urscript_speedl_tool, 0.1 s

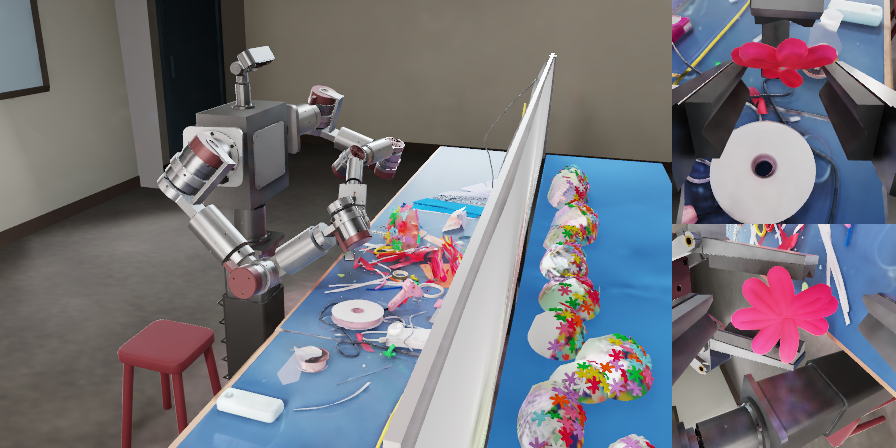R 40 645 1644, 8 55 83, 3 83 -56, 77. L 37 652 1653, -8 51 -86, -100 0 9, 41. Camera 888, 0 34 94, 100 0 0

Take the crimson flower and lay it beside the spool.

speedl(in_tool([0.000, 0.006, 0.005, 0.00, 0.00, 0.00]), a=5) # right
rq_move(145) # right
speedl(in_tool([-0.002, -0.004, -0.001, 0.00, 0.00, 0.00]), a=5) # left
rq_move(170) # left
